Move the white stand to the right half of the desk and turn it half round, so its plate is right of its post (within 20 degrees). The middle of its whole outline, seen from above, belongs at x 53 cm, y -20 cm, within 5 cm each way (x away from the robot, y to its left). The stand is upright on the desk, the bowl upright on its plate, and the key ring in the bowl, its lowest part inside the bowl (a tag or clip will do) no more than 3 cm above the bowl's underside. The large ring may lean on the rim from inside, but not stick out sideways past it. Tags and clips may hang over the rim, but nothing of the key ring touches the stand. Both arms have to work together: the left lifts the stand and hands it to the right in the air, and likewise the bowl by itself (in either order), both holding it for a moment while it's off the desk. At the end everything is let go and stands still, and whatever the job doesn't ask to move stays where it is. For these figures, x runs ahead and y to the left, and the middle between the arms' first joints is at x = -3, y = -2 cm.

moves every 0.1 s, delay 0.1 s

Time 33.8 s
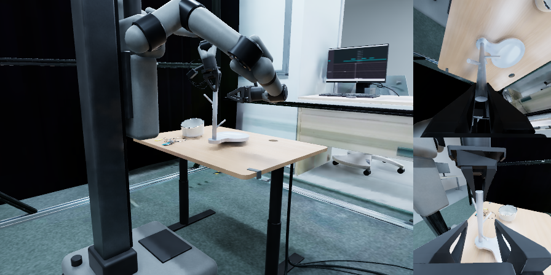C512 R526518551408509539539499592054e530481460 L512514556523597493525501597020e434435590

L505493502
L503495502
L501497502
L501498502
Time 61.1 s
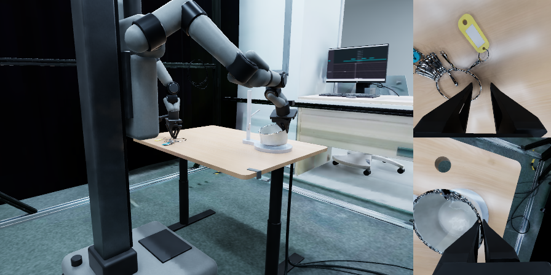C512 R590558549528591531584493446007e529490473 L459577607500600500463500593034e421454596

L503504500
L500500500
hold
L500499500
L502499501
L502499500500500500465
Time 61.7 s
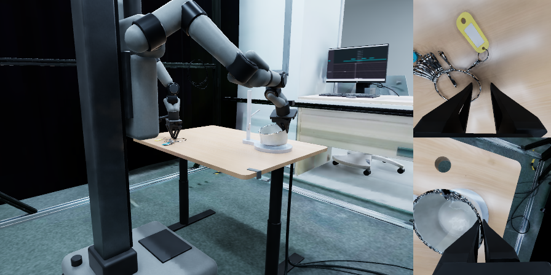C512 R590558549528591531584493446007e529490473 L459578607500600500463500593035e422454596

L502499501500500500465
L501499501500500500478
L500500500500500500494
L500500500500500500494
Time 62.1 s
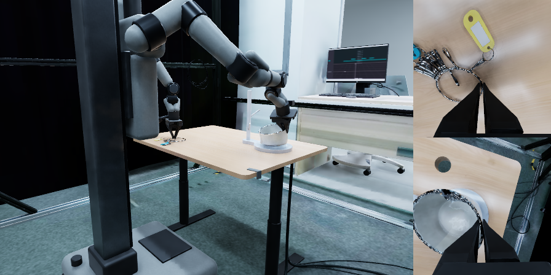C512 R590558549528591531584493446007e529490473 L459578607500600500463500593006e421454596

L500500500500500500494
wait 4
L500494499499498500494
L500489497499496500494
R500500500500500500529 L500475494497491500494
R500500500500500500529 L502464494496487499494
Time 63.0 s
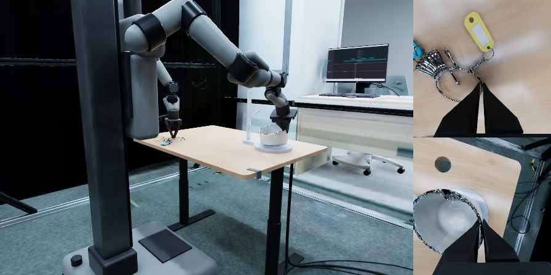C512 R590558549528591531584492446012e529490473 L458574604500600497459502591006e419451596

R500500500500500500524 L502471499498490498494
R499501500500500501505 L501472500498489499494
L500468494497487499494
L501464492496487499494
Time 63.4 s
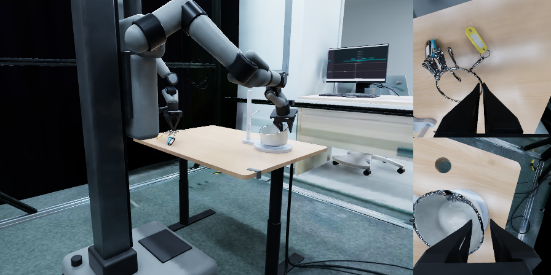C512 R590558549528591532584493446035e529490474 L458563602501600492445507583006e414444595

R499500499e498506499 L508464493497486498494
Re497507499 L512466489496484498494
L512474488496488498494
R495498498 L517481488497489499494
